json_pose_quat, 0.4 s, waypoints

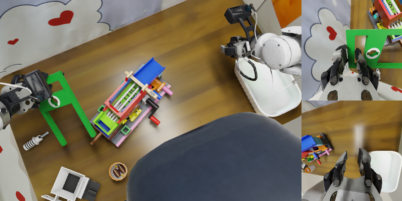R 406 -347 180, 52 16 -84, -5 -97 -22, 33. L 497 200 281, 41 -66 -63, -86 -5 -51, 22. Camera 179 25 1030, 20 -9 -98, -42 -91 0
{"right": {"position": [0.406, -0.347, 0.180], "rotation": [0.099, -0.958, 0.054, -0.264], "gripper": 0.033}, "left": {"position": [0.497, 0.200, 0.281], "rotation": [0.063, 0.588, -0.686, 0.424], "gripper": 0.022}}

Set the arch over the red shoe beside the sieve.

{"right": {"rotation": [0.099, -0.958, 0.053, -0.265]}, "left": {"position": [0.446, 0.155, 0.308], "rotation": [0.056, 0.400, -0.750, 0.523], "gripper": 0.000}}
